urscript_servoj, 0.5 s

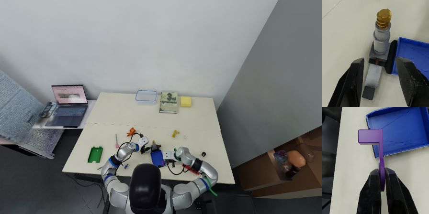R joints -52 -68 44 -33 28 49 62, 218 -91 90, -6 47 -88, 100 9 -2, 4. L joints -48 46 -22 -21 -47 73 -21, 315 53 112, 40 -59 -70, -84 -54 -3, 35. Camera -48 -63 1021, 62 3 -79, 2 -100 -2
servoj([-0.9122, -1.1798, 0.7630, -0.5727, 0.4831, 0.8570, 1.0819]) # right
rq_move(244) # right
servoj([-0.8417, 0.8055, -0.3894, -0.3722, -0.8229, 1.2674, -0.3686]) # left
rq_move(145) # left

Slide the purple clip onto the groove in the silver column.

servoj([-0.8572, -1.1229, 0.4781, -0.3696, 0.8043, 0.8506, 1.0657]) # right
rq_move(255) # right
servoj([-0.5753, 1.0215, -0.1314, -0.6091, -0.8066, 0.9508, -0.4749]) # left
rq_move(142) # left
